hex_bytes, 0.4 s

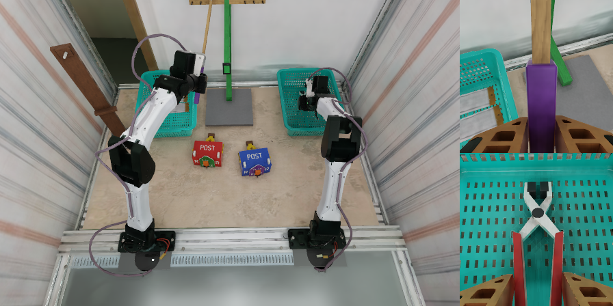R 343 904 773, 2 78 63, 100 -3 1, 33. L -124 688 708, 20 62 76, 97 2 -26, 16. Camera 950, -1 87 49, 100 1 0

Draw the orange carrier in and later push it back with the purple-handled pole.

80980B80380180B7FFB88800800800800800800FFF
